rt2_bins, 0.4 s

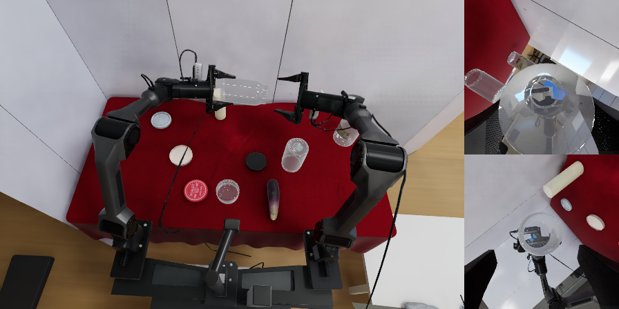R 427 -162 301, 43 86 -28, -60 3 -80, 98. L 463 7 279, 27 -93 -25, 53 -8 84, 84. Camera -195 -33 976, 50 3 -87, 5 -100 0

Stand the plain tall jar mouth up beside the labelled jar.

0 128 129 127 126 128 127 0 128 128 128 128 128 130 73
